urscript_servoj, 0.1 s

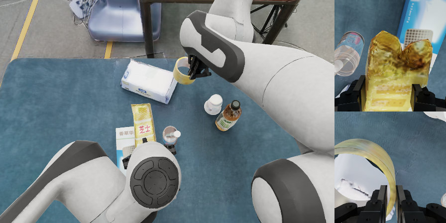R joints 1 30 7 -92 13 117 24, 660 -122 187, -10 25 -96, -93 -36 0, 9. L joints -25 -27 -12 -156 17 141 72, 362 33 254, 33 10 -94, -26 97 1, 40. Camera 224 -14 883, 39 -1 -92, -4 -100 0
servoj([0.0168, 0.5285, 0.1187, -1.6008, 0.2307, 2.0465, 0.4233]) # right
rq_move(227) # right
servoj([-0.4337, -0.4677, -0.2065, -2.7235, 0.3001, 2.4584, 1.2481]) # left
rq_move(136) # left

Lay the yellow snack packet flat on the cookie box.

servoj([0.0568, 0.6145, 0.1423, -1.4780, 0.1853, 1.9956, 0.3761]) # right
rq_move(255) # right
servoj([-0.3766, -0.5074, -0.2055, -2.8579, 0.3586, 2.5910, 1.2324]) # left
rq_move(249) # left
